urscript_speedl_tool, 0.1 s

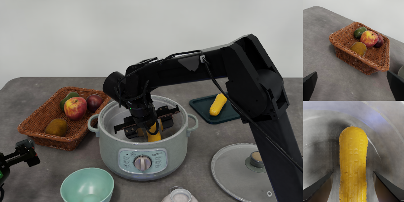R 2 500 689, 18 85 49, 96 -27 11, 51. L -323 465 564, -1 23 97, 92 -37 10, 88. Camera 581, 0 50 86, 100 0 0

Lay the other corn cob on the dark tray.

speedl(in_tool([-0.008, 0.001, 0.008, -0.01, -0.05, -0.03]), a=5) # right
rq_move(221) # right
speedl(in_tool([0.000, 0.000, 0.000, 0.00, 0.00, 0.00]), a=5) # left
rq_move(0) # left
